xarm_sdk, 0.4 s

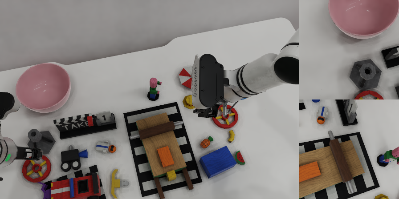R 410 -133 137, 30 24 -92, 94 -26 24, 34. L 393 287 112, 28 -4 -96, -30 -95 -4, 32. Camera 111 68 804, 45 -11 -89, -25 -97 0
right.set_servo_cartesian([410.3, -133.3, 136.7, 165.5, -17.9, 78.8])
right.set_gripper_position(488)
left.set_servo_cartesian([392.7, 287.3, 112.4, -177.4, -16.0, -18.0])
left.set_gripper_position(457)

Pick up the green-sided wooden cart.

right.set_servo_cartesian([399.3, -107.1, 128.9, 174.1, -15.2, 86.7])
right.set_gripper_position(480)
left.set_servo_cartesian([372.5, 293.6, 102.9, -178.6, -6.4, -18.8])
left.set_gripper_position(447)
